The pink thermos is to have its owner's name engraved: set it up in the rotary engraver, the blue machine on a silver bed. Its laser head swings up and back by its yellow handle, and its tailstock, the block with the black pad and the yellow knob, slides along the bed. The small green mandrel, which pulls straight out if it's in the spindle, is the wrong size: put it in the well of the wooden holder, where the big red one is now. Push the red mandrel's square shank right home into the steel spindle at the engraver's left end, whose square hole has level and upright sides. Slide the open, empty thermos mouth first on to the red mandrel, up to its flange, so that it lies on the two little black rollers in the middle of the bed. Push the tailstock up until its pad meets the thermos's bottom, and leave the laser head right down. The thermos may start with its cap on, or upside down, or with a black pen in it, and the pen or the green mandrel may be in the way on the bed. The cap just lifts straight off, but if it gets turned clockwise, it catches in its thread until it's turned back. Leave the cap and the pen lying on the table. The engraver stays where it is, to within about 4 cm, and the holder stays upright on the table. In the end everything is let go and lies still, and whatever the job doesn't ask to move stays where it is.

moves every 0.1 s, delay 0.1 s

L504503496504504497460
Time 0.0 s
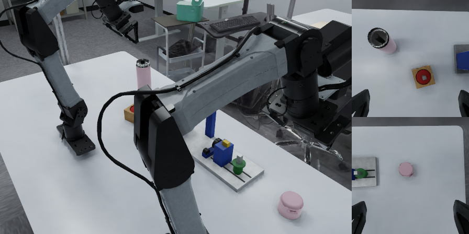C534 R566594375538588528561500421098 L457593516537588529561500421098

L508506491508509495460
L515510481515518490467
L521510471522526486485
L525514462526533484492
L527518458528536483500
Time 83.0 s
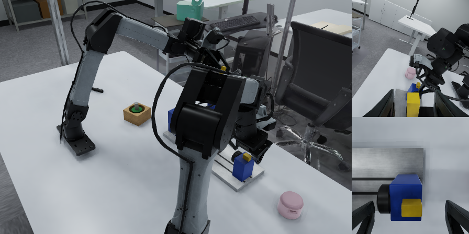C534 R552647419520597517565500424080 L539604474561509421429463440044

R500500499500500500460 L500501501500500500460
R499500499500500500460 L500501500500500500460
R499500499500500500460 L500500500500500500479
R500500500500500500460 L500500500500500500488
R500499500500499500472 L500500500500500500488
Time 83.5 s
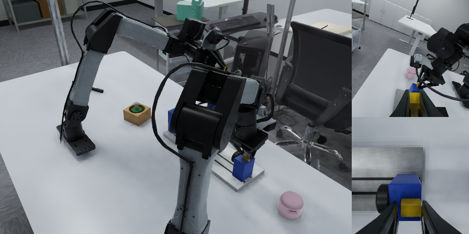C534 R552647419520597516565499424022 L539604474561509421428464440012

R499499501500499500479 L500500500500500500488
R499499501500499500479
R499499500500499500479
R496500505 L496499496504500495490
R492500509 L492498493508500490490
R485500518501500501490 L482497485516499481490
R478500527 L474497478524498473490
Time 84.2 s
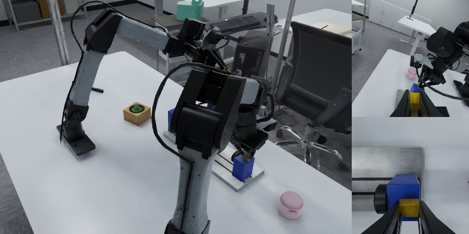C534 R551647419520597516565499424022 L538604474561508421426469440012

R474501532 L468500473530498466490
R474501532 L467504472532498464490
R477501527 L467511472533497463490
R480501525 L468516472533497463490
R483501520 L471522474534496462490
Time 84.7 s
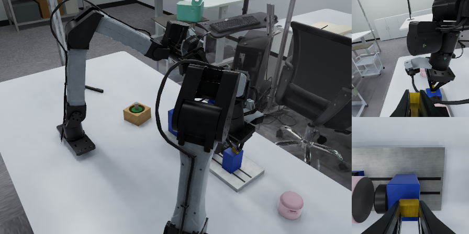C534 R544647428520597516565499424022 L525603463565508425427532440012

R486501517 L473526476534496463490
R489501513 L477531478534495463490
R491501511 L480535481534495462490
R492501509 L484539484534494462490
R492501509 L488541487534493462490
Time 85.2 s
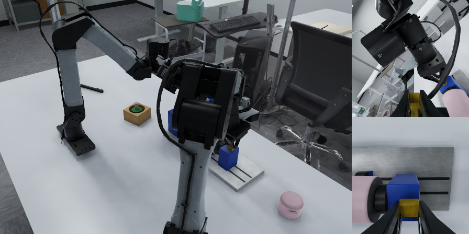C534 R542647430520597516564499424022 L513614454568503427457582463012

R493501509 L494542491533493463490
R494501507 L498542494532492464490
R495501506 L502535498527492470490
R495501506 L505527500522492475490
R495501506 L506515501515492484490
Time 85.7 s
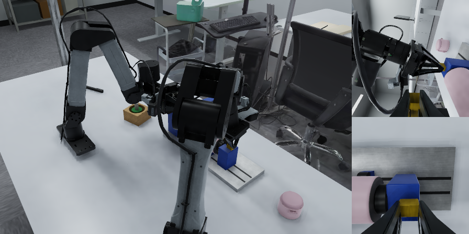C534 R542647431520597515564499423022 L509628450568498426498600495012

R495501506 L507507501509492491490
R495501506 L507501502505492495490
R495501506 L507501502505492495490
R495501506 L507501502505492495490
R495501506 L507501502505492495490
R495501506 L507501502505492495490
R495501506 L507501502505492495490
R495501506 L507501502505492495490
R495501506 L507501502505492495490
R495501506 L507501502505492495490
R495501506 L507501502505492495490
R495501506 L507501502505492495490
R495501506501500501527 L507501501505492495534
R495501506501500501527 L507501502505492495534
R496500505501499501520 L505501502504493496523
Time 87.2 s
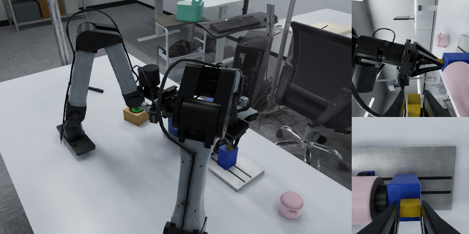C534 R540649432519597515564499423047 L511630449570498428505600502044

R500500500500500500500 L500500500500500500500
R500500500 L500500500500500500500
hold
R503499499 L499500499
R504499498 L498500498
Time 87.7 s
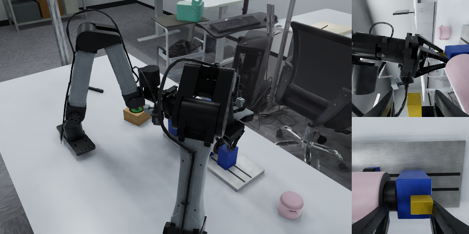C534 R538649432518597515563500422047 L512630451573498431508600505045

R504499498 L498500498
R504499498 L498500498
R504496497 L491500503498502503500
R504492496 L485500508497502504500
R503479491 L473497518496502505500
R503465487 L463493525495502507500
R504448483503500498500 L459480521496503506500
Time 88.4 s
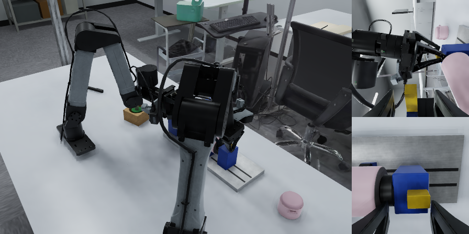C534 R537649430516598511563498423047 L509630454573499432505600503045

R505433479507500497500 L459471513496504505500
R505434481509499496500 L465468504498505501500
R507443482508499496500 L472472501498504501500
R509464487505499497500 L481487499498504502500
R509477493504499497500 L487495499498503502500
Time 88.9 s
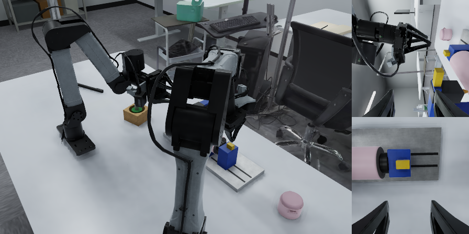C534 R535631422516598511563499423047 L497618459572499431503600502045

R509483495504499497500 L491502500497502503500
R508484495504499497500 L492503501497501503500
R508484495504499497500 L492503501497501503500
R508484495504500497500 L493503501498501503500
R506486496503500498500 L494501500
